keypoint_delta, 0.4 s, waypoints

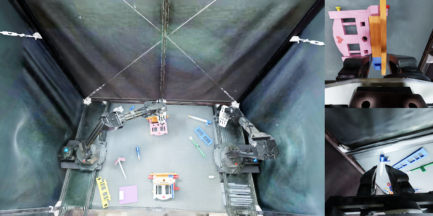R 408 1131 518, -20 96 19, -29 13 -95, 23. L 23 1145 527, -1 100 8, -8 -8 99, 28. Camera 1215, 2 88 47, 100 -2 0

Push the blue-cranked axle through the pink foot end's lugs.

R501512498501502497496500488 L500500500502503472497498527
